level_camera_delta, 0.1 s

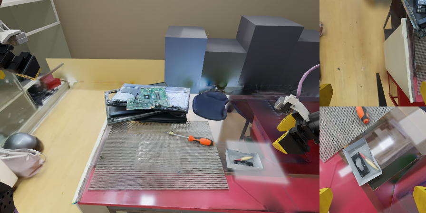R 358 379 351, -51 81 30, 61 9 79, 90. L -396 219 428, 5 90 43, 100 -1 -9, 94. Camera 525, 0 61 79, 100 0 0

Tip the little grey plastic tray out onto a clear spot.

R483545502514463509499
